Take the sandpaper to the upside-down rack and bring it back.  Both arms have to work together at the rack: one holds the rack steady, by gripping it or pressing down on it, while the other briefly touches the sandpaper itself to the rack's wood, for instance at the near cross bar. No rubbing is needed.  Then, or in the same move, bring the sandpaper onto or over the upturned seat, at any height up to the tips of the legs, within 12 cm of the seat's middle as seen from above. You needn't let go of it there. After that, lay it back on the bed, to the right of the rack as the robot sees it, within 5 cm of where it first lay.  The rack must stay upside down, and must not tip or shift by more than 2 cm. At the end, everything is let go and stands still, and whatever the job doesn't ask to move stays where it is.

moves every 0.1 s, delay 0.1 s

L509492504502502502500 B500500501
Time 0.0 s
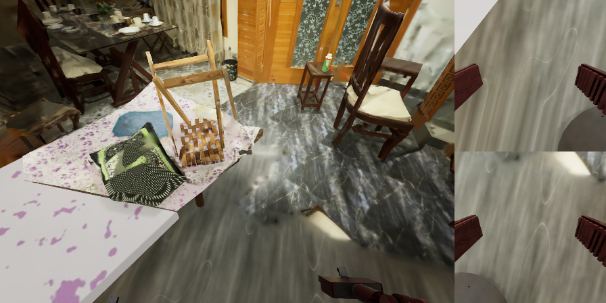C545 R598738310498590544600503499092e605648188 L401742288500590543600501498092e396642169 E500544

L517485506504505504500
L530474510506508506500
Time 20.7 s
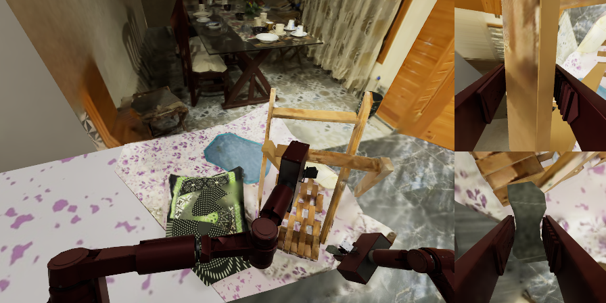C545 R594705328484589542578486561025e626644208 L553614363550516585500598481039e426611280 E500544

R468465533504513503490
R470465535504512503490
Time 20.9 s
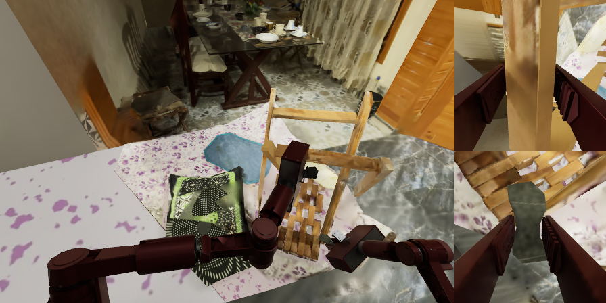C545 R587698335486588546584486552025e619646213 L553614363550516585500598481039e426611280 E500544

R469465535504512503490
R474471530503511503490
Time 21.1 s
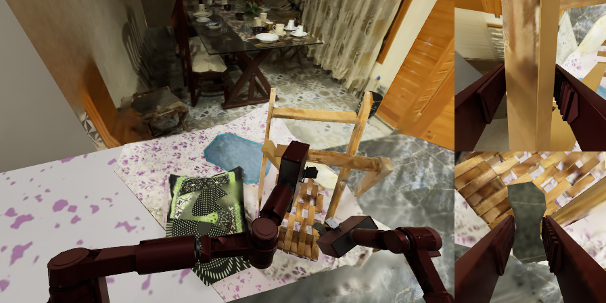C545 R581691343489586549589487543025e613647219 L553614363550516585500598481039e426611280 E500544

R479476524502508502490
R489488512501504501490
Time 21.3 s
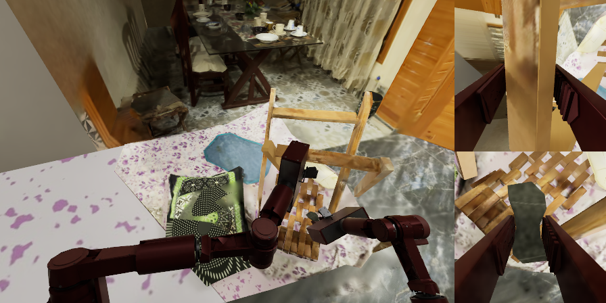C545 R577685348490585552592488537025e608647224 L553614363550516585500598481039e426611280 E500544

R497497503
hold
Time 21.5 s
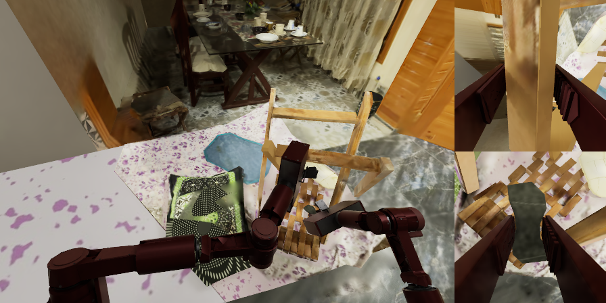C545 R575683350490584553592488537025e606647226 L553614363550516585500598481039e426611280 E500544

hold
hold
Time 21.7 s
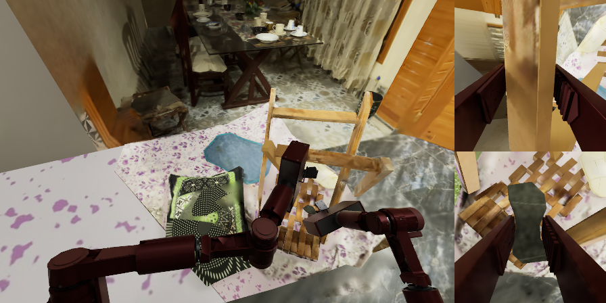C545 R575683350490584553592488537025e606647226 L553614363550516585500598481039e426611280 E500544

R498504504500502501490
R496509507500503501490
R496510507500503501490
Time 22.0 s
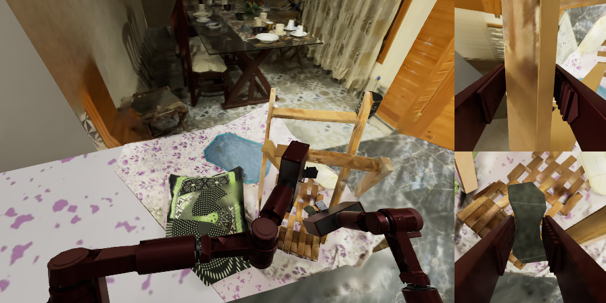C545 R576686351492585552593488534025e605647226 L553614363550516585500598481039e426611280 E500544

R495509507500504501490
R495510508500504501490
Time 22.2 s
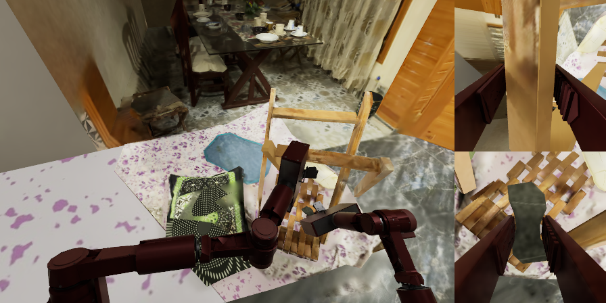C545 R574688352492585552594489531025e603647227 L553614363550516585500598481039e426611280 E500544

R495510508500503501490
R495510509500504501490
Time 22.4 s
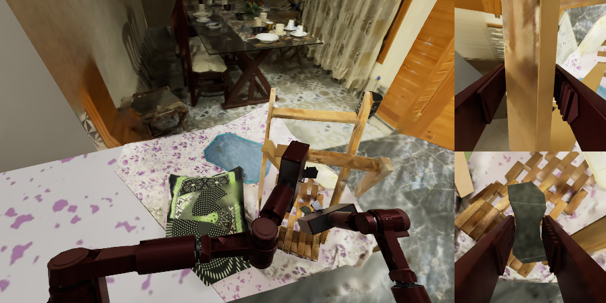C545 R573690354493585553595490529025e602647228 L553614363550516585500598481039e426611280 E500544

R495510509500504501490
R495510508500503501490
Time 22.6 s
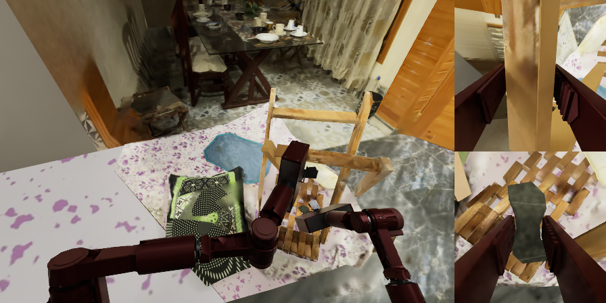C545 R572692356494585553596491526025e600647229 L553614363550516585500598481039e426611280 E500544

R495511508500503501490
R495511508500504501490
